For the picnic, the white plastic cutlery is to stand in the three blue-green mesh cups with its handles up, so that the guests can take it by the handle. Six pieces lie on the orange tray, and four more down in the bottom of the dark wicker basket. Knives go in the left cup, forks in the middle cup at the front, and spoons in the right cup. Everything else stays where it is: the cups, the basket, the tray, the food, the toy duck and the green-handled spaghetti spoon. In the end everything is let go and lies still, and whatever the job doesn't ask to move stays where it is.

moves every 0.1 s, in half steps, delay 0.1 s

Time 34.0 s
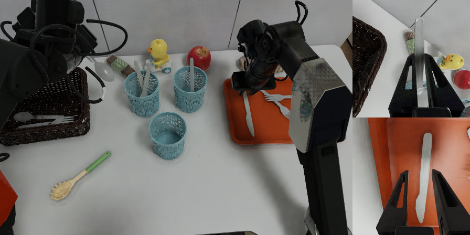C561 R549663359498599515600501506026 L450606357489553584583458537010

R502500504 L642466505535534535491
L644484507535532533491
L646500507533526533491
L644502509533520531491
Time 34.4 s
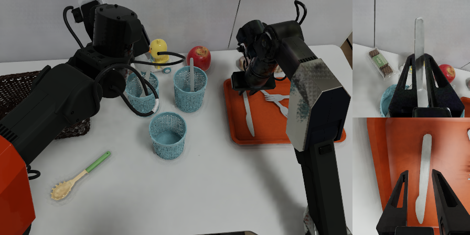C561 R549663359499599516600501506026 L477600359498529596596476509010

L640500509530516527491
L630498508528512525491
L592492506521506514491
L560490504514504505491
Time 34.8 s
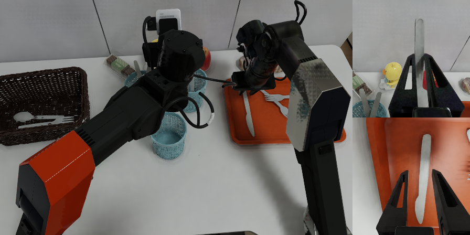C561 R549663359499599516600500505026 L503602361503512599600493498010

L522488502508500503491
L500482500
L494484499
L494484499
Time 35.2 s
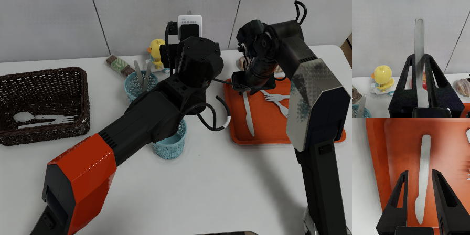C561 R549663359499599516600500505026 L506602361503509599600494497010

L492486499
L492488499
L496492500
L496492500
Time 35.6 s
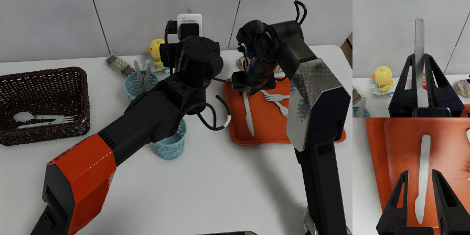C561 R549663359499599516600500505026 L506602361503509600600494497010

L498494500
hold
hold
L498514502
L498530504498500502491
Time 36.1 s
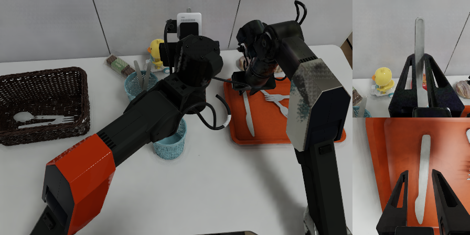C561 R549663359499599516600500505026 L506601361503508600600494497010

R504510500500502500500 L501572506493500507491
R506518503 L505602507491500509491
R510528499496504500500 L508622503491502511491
R510534501 L510630499489502511491
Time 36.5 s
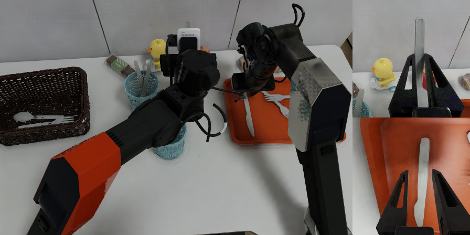C561 R550666360499599516600500504026 L505616362502512599600497498010

R508528501 L510618497489502509491
R504520496496500500500 L512602497491502509491
R502512496496500500475 L508566497495502506517
R502512496496500500475 L506542499498502502517
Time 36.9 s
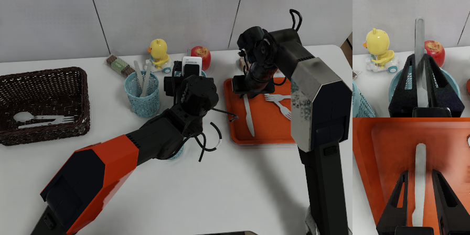C561 R551668360499599516600500502013 L506635362502517599600503497012

R498512496496500500488 L506520499498502500513
R498512496496500500491 L506510499
R498496496498500500491 L505494492
R498482498502500502491 L505482484
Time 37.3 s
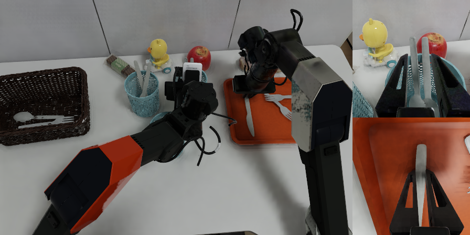C561 R551668360499599516600500502010 L506637362502518598600504497025

R488446499512496501491 L493460471496504498500
R478410504524494502491 L479444462495504493500
R453374504538488501491 L441446462485500487500
R432362502548482500491 L411460466476494482500
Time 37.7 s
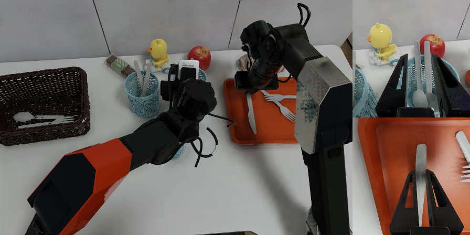C561 R550657360500597526600499504010 L503629356505523597600499495025

R410360500554478503491 L374476472466484479500
R406360493554478503491 L360484475462478474500
R404362491552482505491 L356494475460472472500
R403364489551482509491 L358504475461466470500
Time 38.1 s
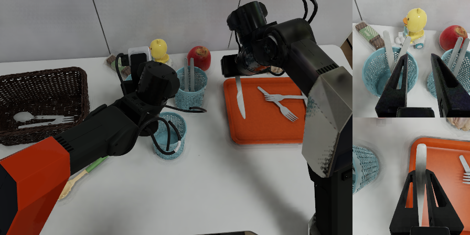C561 R534633362495582557599496515010 L477626350498547588598482512025

R400366493553484513491 L363518477463460470500
R402370491551486515491 L367530480463458468500
R391386488551486517491 L367542478463452468505
R379400489552488519491 L365546478463446468505
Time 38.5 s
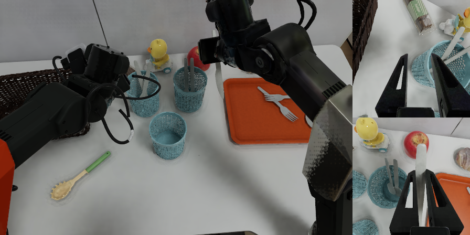C561 R516609363483556581598498521010 L450633346488571570583469546027

R367426484548490521491 L369548478465440467500
R359442483546490522491 L369548480465436467500
R363456483540494526491 L371554480465432467500
R371472488534496525491 L369554480465426467500
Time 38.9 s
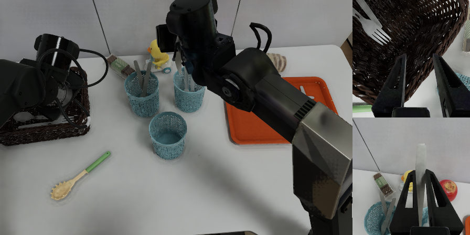C561 R492593362474521594597507525010 L425641340482588544546468583029

R400488493522496518491 L371554480467424467500
R428494493515498511491 L373556482467422467500
R462498497508498505491 L399558485470436473500
R482498496 L421558491472450479500
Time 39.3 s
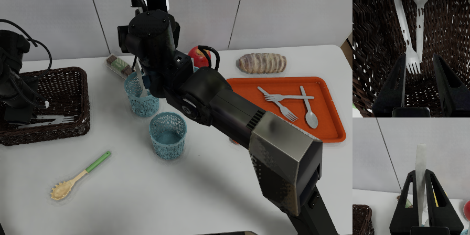C561 R478591361473507596596513526010 L401651336488598515492484598029

R492500495 L460546494479472488500
R494496495 L482538502488488495500
R494496495 L500520502494496497500
R497494494 L502506500
